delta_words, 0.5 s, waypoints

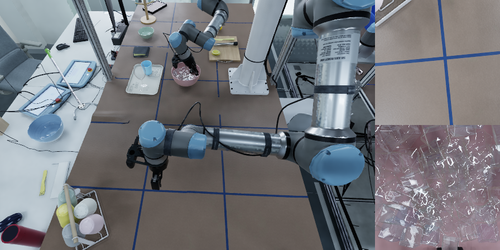R 52 938 1104, 43 90 10, 0 -12 99, 22. L -116 785 312, -3 100 -1, 12 1 99, 88. Camera 1017, -1 82 58, 100 1 0

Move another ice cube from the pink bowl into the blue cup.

R left 20 up 110 near 2 tipnear 3 tipleft 14 close 22
